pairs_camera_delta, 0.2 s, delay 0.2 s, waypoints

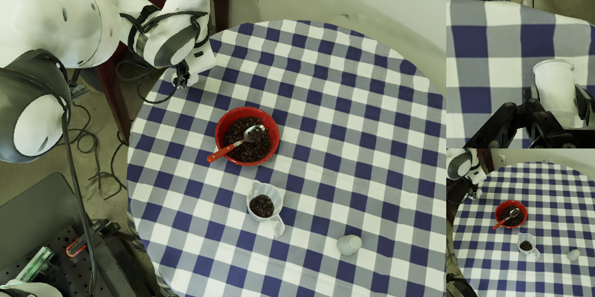R -102 -188 1012, -12 33 94, 29 -89 35, 41. Camera 928, 0 -36 -93

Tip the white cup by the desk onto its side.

position x=+5 y=-11 z=+2 rotation rx=+4.0 ry=-12.6 rz=+4.8 grip=-40
